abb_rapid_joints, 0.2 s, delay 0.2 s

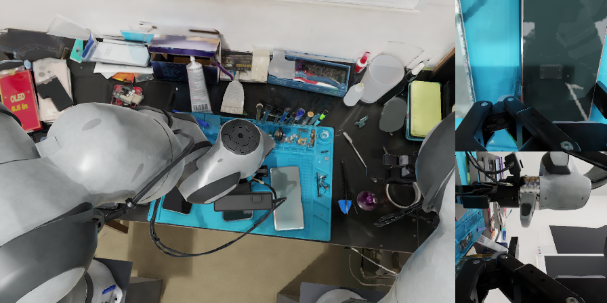R joints 22 25 -65 -142 58 57 -81, 311 -293 233, 1 100 0, 0 0 100, 88. L joints -41 16 -6 -147 4 162 -58, 301 -26 6, 0 0 -100, -14 99 0, 74. Camera 81 -28 961, 30 3 -95, 11 -99 0
T_ROB_R: MoveAbsJ [22.3,25.3,-64.8,-142.2,58.2,56.7,-80.6], vmax, fine, tool0;
T_ROB_R: g_MoveTo 87.6;
T_ROB_L: MoveAbsJ [-41.1,15.8,-5.8,-146.8,4.2,162.4,-57.9], vmax, fine, tool0;
T_ROB_L: g_MoveTo 74.5;

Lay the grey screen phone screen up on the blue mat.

T_ROB_L: MoveAbsJ [-41.0,14.7,-6.0,-147.0,3.8,161.5,-57.7], vmax, fine, tool0;
T_ROB_L: g_MoveTo 87.6;
